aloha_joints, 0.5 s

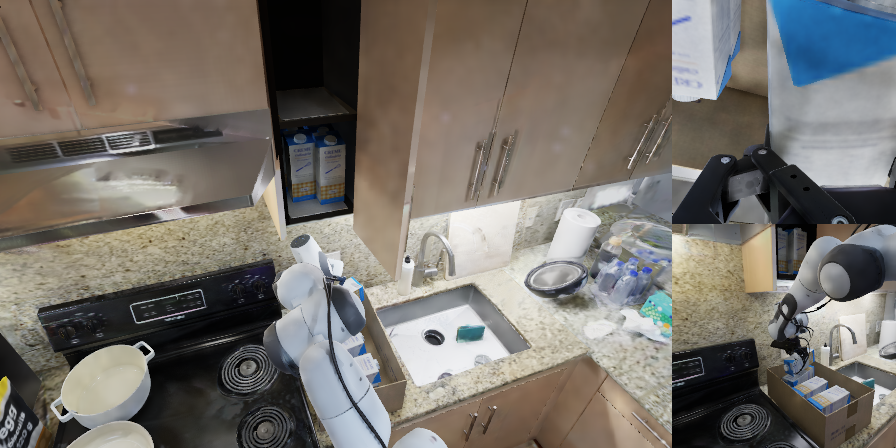R joints 33 46 -36 -91 7 134 71, 716 -15 161, 7 -34 -94, 93 37 -7, 66. Camera -253 157 1198, 81 -15 -57, -18 -98 -1
[0.577, 0.796, -0.622, -1.587, 0.114, 2.334, 1.238, 0.77]

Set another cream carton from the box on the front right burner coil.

[0.762, 0.889, -0.731, -1.436, -0.129, 1.962, 1.294, 0.31]
